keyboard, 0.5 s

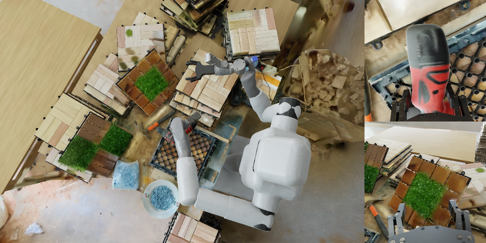R 28 1159 450, -97 26 3, 3 0 100, 72. L -1 1403 173, 7 100 5, 68 -1 -74, 60. Camera 1470, 0 99 16, 100 0 0

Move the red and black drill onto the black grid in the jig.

L> r3 x45
